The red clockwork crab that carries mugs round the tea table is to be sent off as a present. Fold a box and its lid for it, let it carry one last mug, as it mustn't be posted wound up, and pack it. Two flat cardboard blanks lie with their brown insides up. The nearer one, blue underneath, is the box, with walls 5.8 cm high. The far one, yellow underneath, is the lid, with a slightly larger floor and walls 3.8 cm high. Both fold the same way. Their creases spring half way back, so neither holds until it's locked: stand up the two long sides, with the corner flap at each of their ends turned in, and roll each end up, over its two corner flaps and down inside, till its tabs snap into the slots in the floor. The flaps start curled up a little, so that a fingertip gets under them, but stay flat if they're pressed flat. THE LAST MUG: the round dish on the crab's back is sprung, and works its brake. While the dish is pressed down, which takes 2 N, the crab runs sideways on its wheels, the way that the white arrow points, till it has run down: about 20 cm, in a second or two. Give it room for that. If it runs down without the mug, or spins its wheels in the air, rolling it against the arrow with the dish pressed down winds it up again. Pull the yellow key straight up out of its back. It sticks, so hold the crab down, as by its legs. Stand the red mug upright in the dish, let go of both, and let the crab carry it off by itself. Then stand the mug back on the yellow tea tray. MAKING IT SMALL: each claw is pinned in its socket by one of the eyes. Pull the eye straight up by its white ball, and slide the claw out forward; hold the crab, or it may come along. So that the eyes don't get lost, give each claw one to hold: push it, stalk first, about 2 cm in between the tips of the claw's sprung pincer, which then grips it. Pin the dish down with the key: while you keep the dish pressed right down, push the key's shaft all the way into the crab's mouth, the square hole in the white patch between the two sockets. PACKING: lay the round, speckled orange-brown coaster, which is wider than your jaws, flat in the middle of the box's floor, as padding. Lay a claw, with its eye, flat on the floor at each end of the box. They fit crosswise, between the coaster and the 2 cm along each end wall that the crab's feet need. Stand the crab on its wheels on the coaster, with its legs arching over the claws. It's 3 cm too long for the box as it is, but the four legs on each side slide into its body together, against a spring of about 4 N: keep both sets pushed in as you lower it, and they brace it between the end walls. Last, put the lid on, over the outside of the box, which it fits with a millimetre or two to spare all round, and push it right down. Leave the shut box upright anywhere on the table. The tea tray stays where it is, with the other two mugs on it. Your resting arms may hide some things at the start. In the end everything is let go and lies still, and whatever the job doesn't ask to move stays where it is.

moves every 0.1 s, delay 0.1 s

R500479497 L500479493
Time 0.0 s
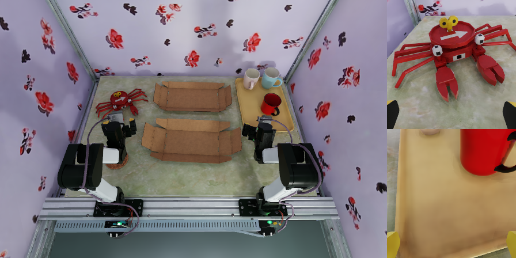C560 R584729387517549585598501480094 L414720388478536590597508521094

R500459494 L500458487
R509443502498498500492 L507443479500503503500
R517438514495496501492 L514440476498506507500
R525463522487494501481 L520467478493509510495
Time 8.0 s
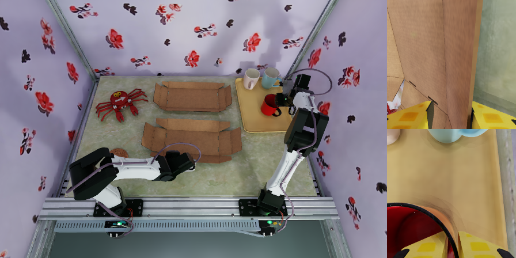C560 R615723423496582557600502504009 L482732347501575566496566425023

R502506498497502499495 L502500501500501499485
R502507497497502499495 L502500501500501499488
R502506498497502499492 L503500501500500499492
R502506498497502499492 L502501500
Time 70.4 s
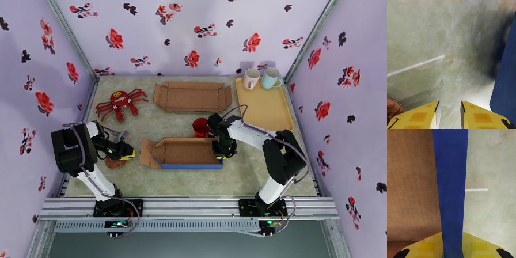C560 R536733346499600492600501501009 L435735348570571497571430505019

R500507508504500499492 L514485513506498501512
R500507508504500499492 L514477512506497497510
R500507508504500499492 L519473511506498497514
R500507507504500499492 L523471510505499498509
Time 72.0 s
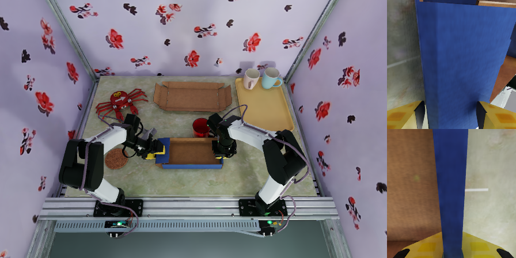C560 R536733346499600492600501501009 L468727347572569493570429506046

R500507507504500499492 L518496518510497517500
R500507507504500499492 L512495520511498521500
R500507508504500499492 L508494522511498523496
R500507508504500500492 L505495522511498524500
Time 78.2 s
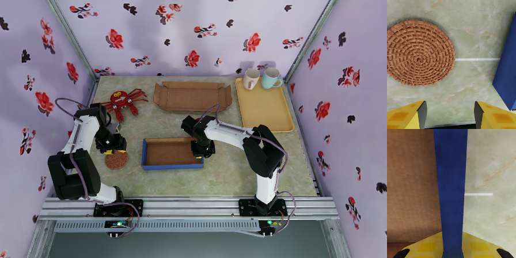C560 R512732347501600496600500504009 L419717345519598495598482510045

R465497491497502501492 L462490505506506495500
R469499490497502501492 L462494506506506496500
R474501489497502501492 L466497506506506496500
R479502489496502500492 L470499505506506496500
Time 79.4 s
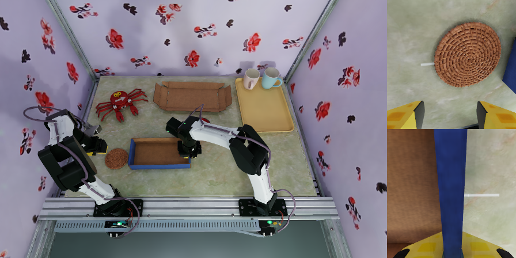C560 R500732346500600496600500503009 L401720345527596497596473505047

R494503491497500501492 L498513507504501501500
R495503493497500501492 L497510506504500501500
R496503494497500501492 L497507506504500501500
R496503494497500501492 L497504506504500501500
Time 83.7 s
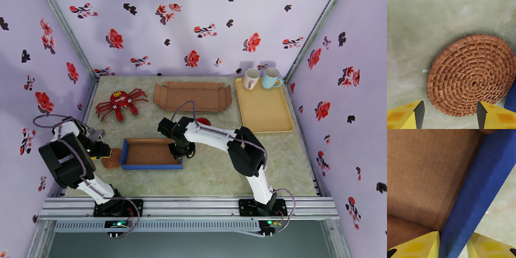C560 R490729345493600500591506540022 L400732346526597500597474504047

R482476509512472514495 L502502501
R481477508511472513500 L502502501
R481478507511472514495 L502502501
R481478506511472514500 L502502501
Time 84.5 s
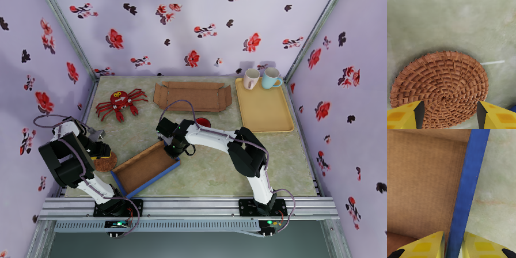C560 R481729350476597508565510575015 L400732346526596500596474504047

R481484496508465512490
R482487490507463510490
R484491485505461508490
R485495480503459507490
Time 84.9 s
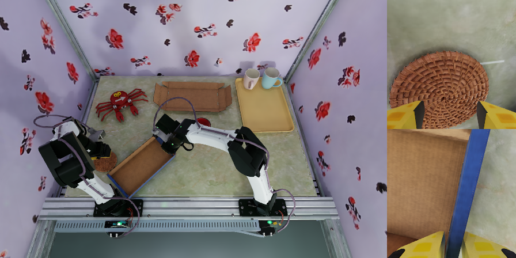C560 R474727356464592516550504586014 L400733346526596500596474504047

R487500475502457505490
R488505470501455504490
R490520466499457501490
R493530461497459499490
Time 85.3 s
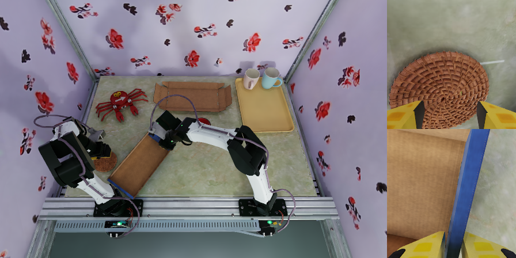C560 R469725361453586519534498594014 L400733346526596500596474504047

R498534457496462497490
R505537453494466494490
R510542450492469492490
R514546449492472489490
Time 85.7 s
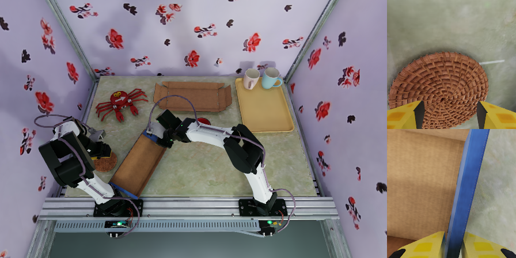C560 R463726364444580519523494597013 L401733346526596500596474503047

R516550448491473487490
R519550447490474485490
R521550447489475484490
R522550446489476483490
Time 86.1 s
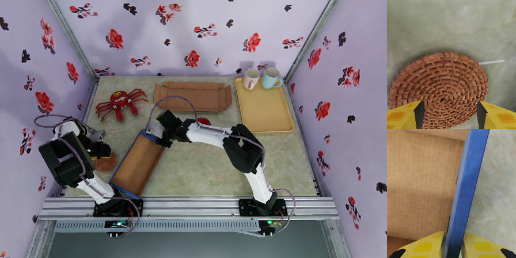C560 R462726365441578519521492597013 L401733346526596500596474503047

R523550446489476483490
R523551446489476483490
R523550446489476483490
R523551446489476483490
R523551446489477483490
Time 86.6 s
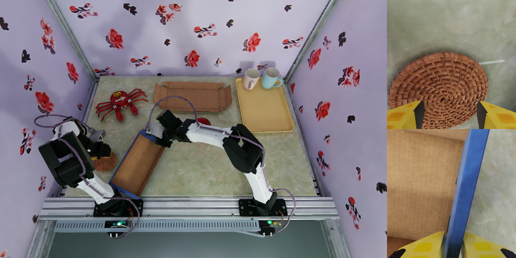C560 R462726365440578519521492597013 L401733346526596499596474503047

R523551446489476483490
R524551446489477482490
R524551446489477482490
R524551446488477482490
R524551446488477482490
R500500500500500500490 L500500500
hold
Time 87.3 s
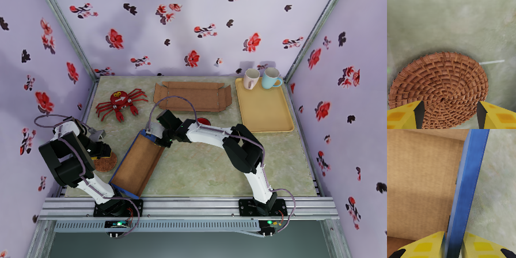C560 R461726365440578519521492597013 L401733346526596500596474503047

R500502498
R501503496501496498489
R502503495502494497490
R502503495503493497490
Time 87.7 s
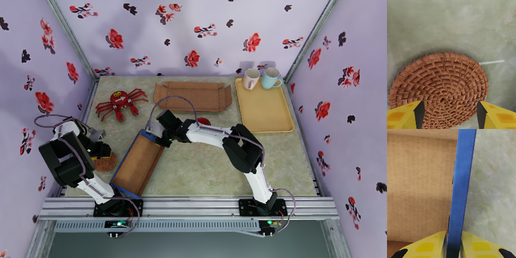C560 R461726365440577520526495596011 L400733346526596500596474503047

R502503495503493497490
R501502505501493491490
R500501515499493485490
R507500518497496480490
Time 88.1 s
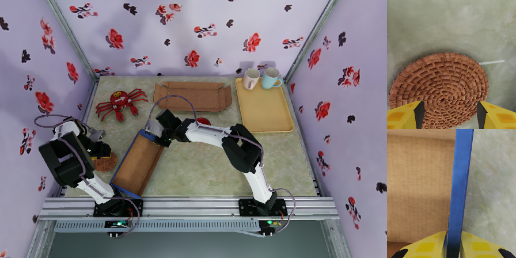C560 R459726367441578519526496597010 L400733346526596500596474503047

R522501516496500477491
R540503506495507477492
R547502500494513480492
R551500499494518482492
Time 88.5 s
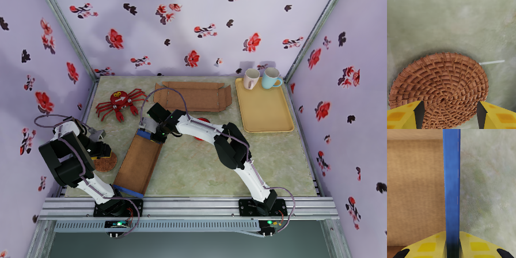C560 R459726369453587514526499597009 L400733346526596500596474503047

R557500497493522481492
R562500494492525479492
R564500492491526479492
R563500490491526480492
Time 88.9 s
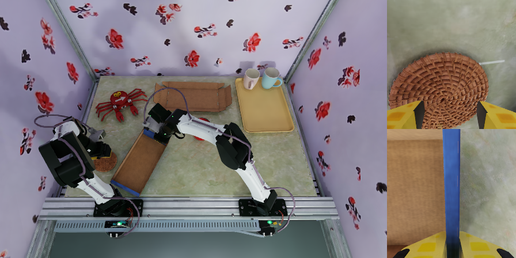C560 R467727368465592516544501590009 L400733346526596500596474503047

R564500489491526480492
R564499486490526481492
R562499484490527482492
R560498480492528484492
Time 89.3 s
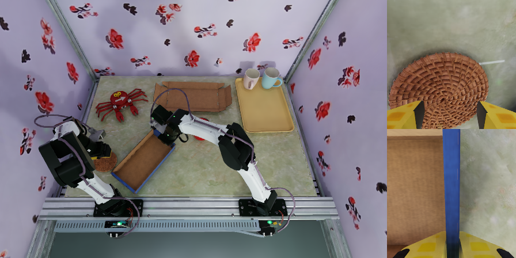C560 R475728365476596516560502580009 L400733346526596500596474503047

R557497477493529486492
R553496473494529488492
R547494472496529490492
R542493470497528492492
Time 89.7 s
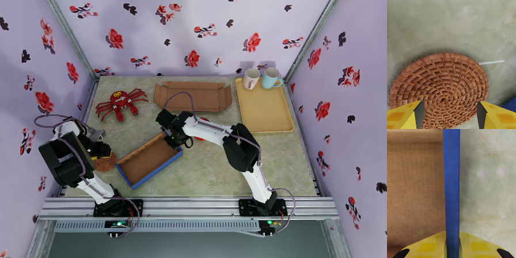C560 R485730360487598515579501561009 L400733346526596500596474503047

R538491469499527494492
R536490470500528495492
R535491474500528496492
R530490483501522496492
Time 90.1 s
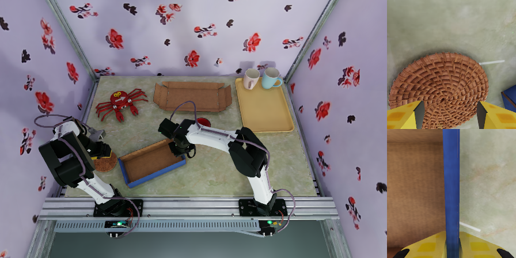C560 R491730350493599514592501540009 L400733346526596500596474503047

R529490486501520496492
R528490488501518496492
R527491486501516496492
R525490486501513496492
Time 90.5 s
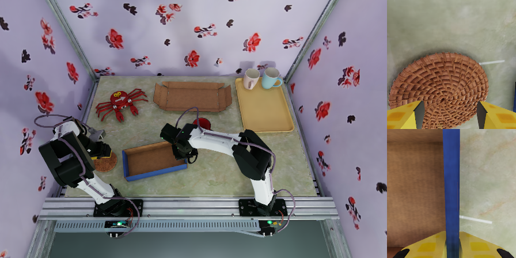C560 R494730346496599515598501522009 L400733346526596500596474503047

R522490489501509496492
R521493492501507496492
R521495493501506495492
R521498492501505495492
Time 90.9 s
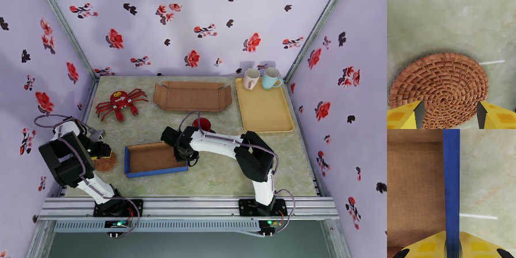C560 R496730344497599516599501513009 L400733346526596500596474503047

R521500491501505495492
R520500492500504495492
R519501492499502495492
R518501492499501494492
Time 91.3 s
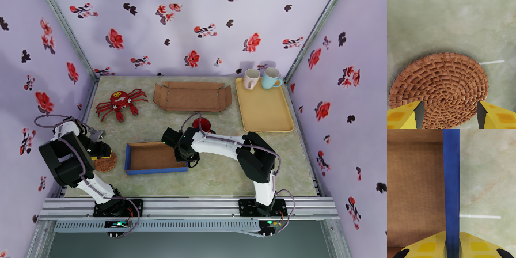C560 R497730344497598518600502508009 L400733346526596500596474503047

R518501492499500494492
R518501493499500494492
R518501493499500494492
R518501493499500495492
R518501493499500494492
R518501493498500494492
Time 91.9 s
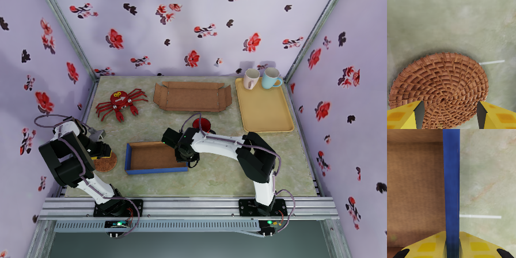C560 R497730344497598518600502507009 L400733346526596500596474503047

R518501493498499494492
R518501493498499494492
R518501493498499494492
R518501493498499494492
R518501493498499494492
R518501493498499494492
R518501493498499494492
R512500498500497496492 L502503492500498500500
R506499503502494497492 L503506484500495500500
R506499503502494497526 L502509485500495500500
R507499503502495497526 L499509493502496501500
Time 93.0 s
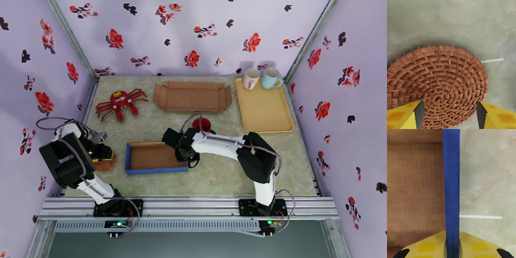C560 R497730343497598518600502508011 L402735343527596498596473504047

R506484503502496497520 L498507501503496501500
R503466504502497499500 L502506503502497501500
R502457505503497499500 L504506503502497501500
R498447506504494501500 L510506503
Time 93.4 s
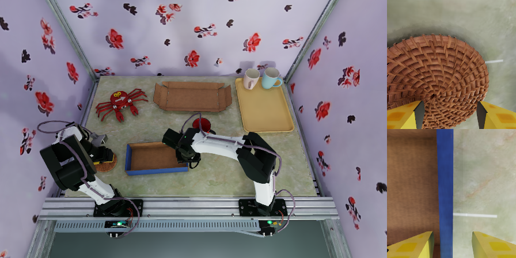C560 R498729343499599517600500510033 L403736342527596500596473506047

R498442504504491501500 L517506503
R496452503505484502500 L523506502
R493463503505479503500 L525506501
R492474502506475503500 L522499499499498498500
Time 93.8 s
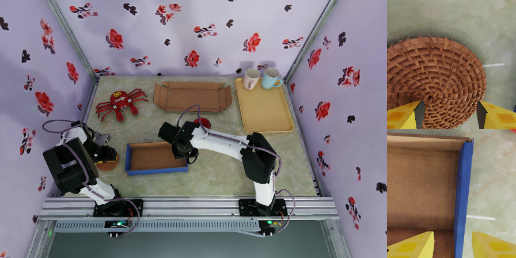C560 R494720344496598518598500518033 L407736343525597502597475505047

R488475503506473505500 L520493498498498498500
R484475504506472508500 L507486497498497498500
R480476505507472510500 L495480496498497498500
R477476507507471511500 L481482495498498499500
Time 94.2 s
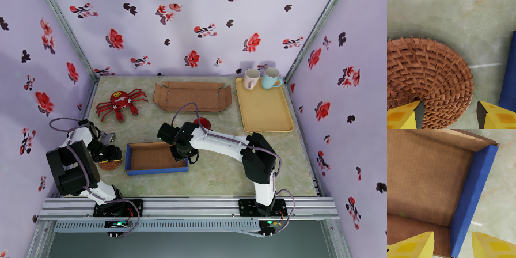C560 R493720343494598517592499540033 L412735343526597501596474505047

R477477507508471511500 L470485498
R476476507508471512500 L465491497
R475477507508471512500 L465496495
R475478506507471512500 L475499495498503499500
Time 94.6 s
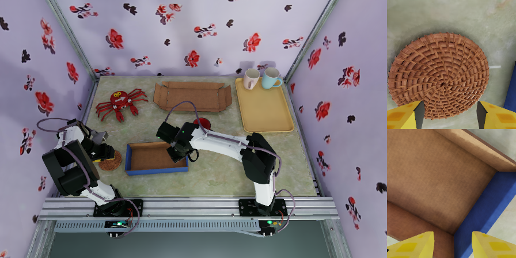C560 R488720343484597516577502564033 L403731343526596504596474509047

R475478507507471512500 L485498496498503499500
R475479507507471512500 L493497496498503500500
R474480508507471512500 L495497497497502500500
R473481509507471512500 L494497497
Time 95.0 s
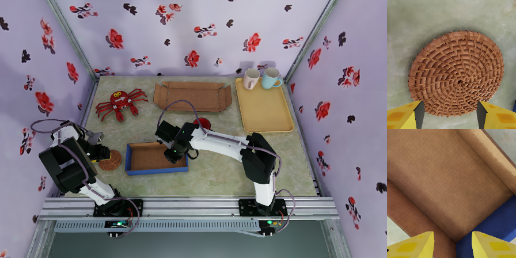C560 R483719342476596513560504580033 L401732343527596503596473508047

R473483510507471512500 L494497497
R472483512507472512500 L494497498
R471482514508472513500 L494498498
R469479514508472514500 L494498498
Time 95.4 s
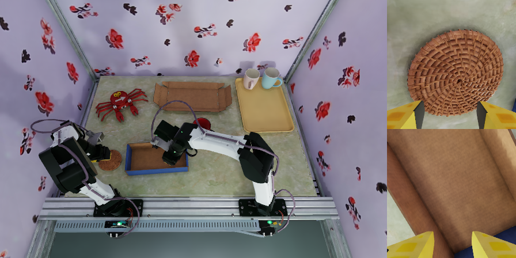C560 R479720341470595506537505593033 L401732343527596503596473507047

R469479514508472514500 L494498498
R469479514507472514500 L494498498
R471481513507472513500 L494498498
R474490513507475513492 L494498498
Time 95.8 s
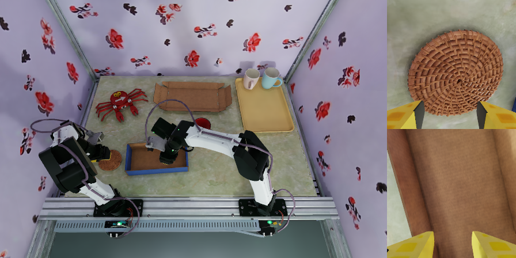C560 R473720342464593500512505599033 L401731343527596503596473507047

R479498512506478512492 L495499497
R483500512505483511488 L497500496
R486501512505489510484 L498500496
R489500512504493509486 L498500497
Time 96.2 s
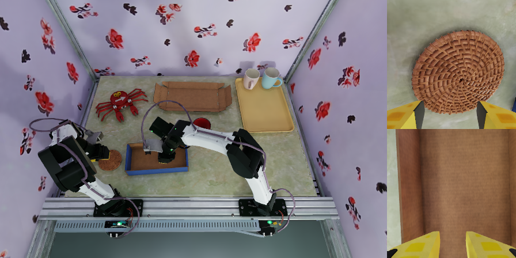C560 R469724342461592494494504600019 L400731343527596502596473507047

R491500511504496508489 L497500497
R492500512503497507492 L497500498
R493499512503498507500 L497500498
R493498512503498507500 L497500498
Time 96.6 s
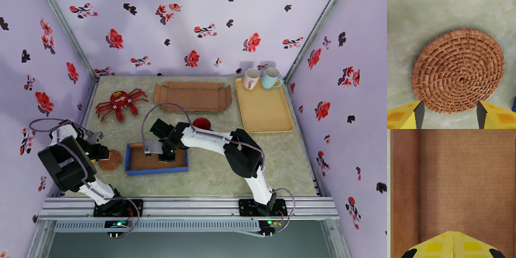C560 R468728342460591494490503599000 L400731343527596502596473507047

R493498512503498507500 L498500498
R493498512503498507500 L497501498
R493496512503498507500 L498501498
R493493512502499506500 L498500499
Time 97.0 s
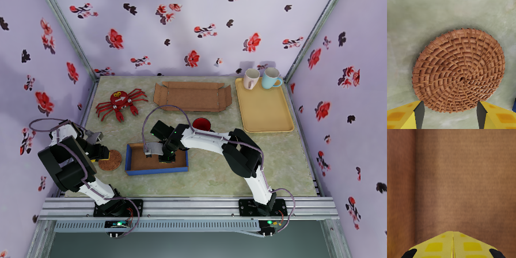C560 R468730342459591494490502599000 L400731343527596501596473507047

R493491512502499506500 L498500499
R493489512502499507500 L498500499
R493488512502499507500 L498500499
R493487512503499507500 L499500499
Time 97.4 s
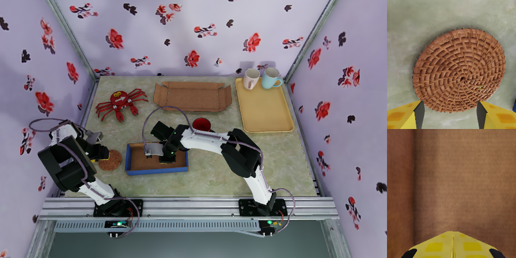C560 R468731342459591494489502599000 L400731342527596501596473507047

R493487512503499507500 L499500499
R494488512503499507500
R494488512502499506500
R494488511502499506500
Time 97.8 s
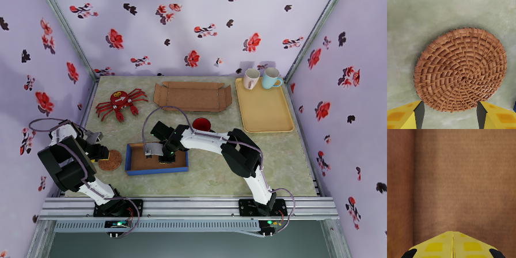C560 R468731342459591494489502599000 L400731342527596501596473507047

R494487511502499506500
R494487511502499506500
R494487511502499506500
R495491511502498506500 L499502501500500502521
R495494511502498506500 L499502503500499504521
R496497510502498506500 L498503505500499506511
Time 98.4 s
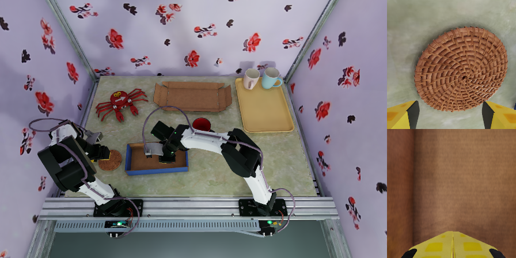C560 R468731343458591494489502599000 L399731342526597500596474507067

R496500507502498505500 L498504507500499507518
R497503506502498504500 L498505509501499508518
R497503506502498504500 L499505510502498509510
R496501506502498504500 L499504509502498507500
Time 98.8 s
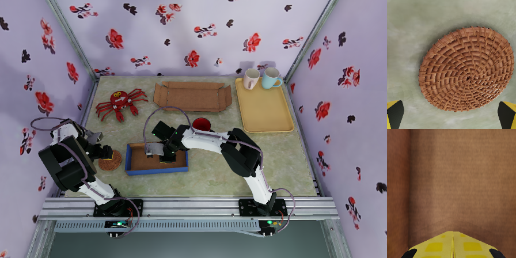C560 R468733343458590494488502599000 L399731342522598498597478508085

R496498506502498504500 L500504507502498505500
R496496507502498504500 L500503505502499504500
R496495507502499504500 L501503504502499503500
R496495506501499504500 L502503504503499503500
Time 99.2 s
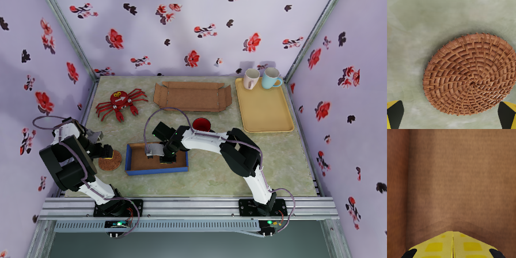C560 R468734343458590494488501599000 L398732343519598498598482509085

R496495506501499504500 L502503504503500502500
R496495506501499504500 L502503504503500502500
R497495506501499504500 L503502504502500502500
R497495506501499504500 L503502504502500502500
R497495507502499504500 L502502504502500502500
R497495507502499504500 L502503504502500502500
R497495507502499504500 L502503504502500502500
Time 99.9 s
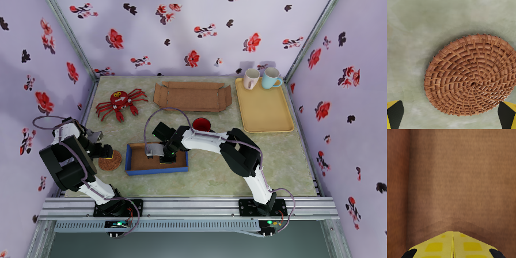C560 R468734343457590493487501599000 L398732343518598498598482510085

R497494507502499504500 L503502504503500502500
R497494507502499504500 L503502504503500502500
R496494507502499504500 L503502504502500502500
R496494507502499504500 L503503504502500502500
R497494507501499504500 L503502504503500502500
R497494507501499504500 L502502504503500502500
R497494507502499504500 L502503504502500502500
R497494507502499504500 L502502504503500502500
R497494507502499504500 L502503504502500502500
R496494507502499504500 L502502504503500502500
R496493507502499504500 L503502504503500502500
R496493507502499504500 L502503504502500502500
R497494507502499504500 L502502504502500502500
R497493507502499504500 L502502504502500502500
R497493507502499503500 L502502504503500502500
R496493507502499503500 L503502504503500502500
R496493507502499504500 L503502504503500502500
R496493507502499504500 L503502504503500502500
R497493507502499504500 L503503504503500502500
R497493507502499503500 L502502504503500502500
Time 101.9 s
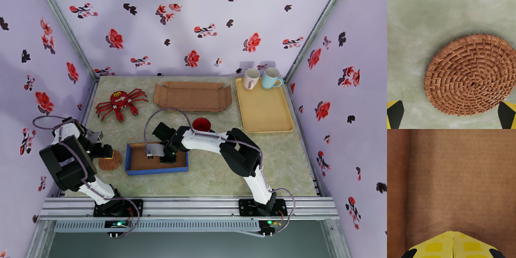C560 R468734343457590493487501599000 L398732344518598499598482509085

R497493507502499503500 L502502503
R497493507502499504500 L502501502
R496493507502500504500 L502501502
R497493507502500503500 L502501502
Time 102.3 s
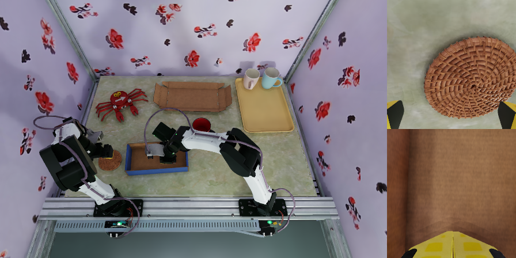C560 R468734343457590493487501599000 L398732344518598499598483509085

R497493507501499503500 L502501502
R497493507501500503500 L503501502
R497493507502500503500 L502501502
R497493507502499504500 L502500501
R497493507502500503500 L501499502
R497493507501500503500 L502499501
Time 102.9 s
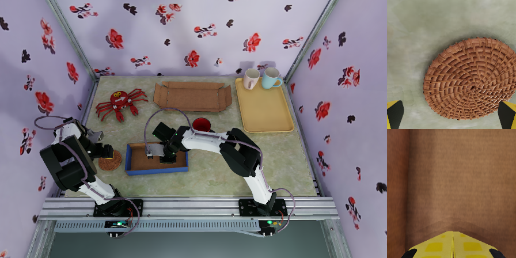C560 R468734343457590493487501599000 L398733344518598499598483509085

R497493507501500503500 L502499501
R497493507502500503500 L502499501
R497493507502499503500 L501499501
R497493507502500503500 L501499502
R497493507502500503500 L501499502
R497493507502500503500 L501500502
R497493507501499503500
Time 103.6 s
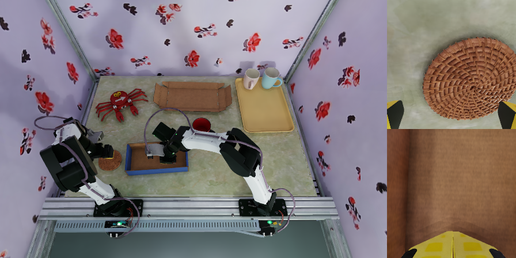C560 R468734343457590493487501599000 L398733344517599500598483509085

R497493507501500503500
R492488511501502506500
R487482515501505509500
R486482515501504509500
R488483513501504508500
R489484510501503507500
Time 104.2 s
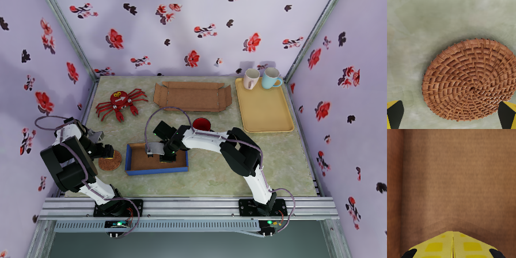C560 R468734345455589494489501599000 L398733344517599501598483509085

R489485508501502507500
R490485508501502507500
R491485508501502506500
R491486507501502506500
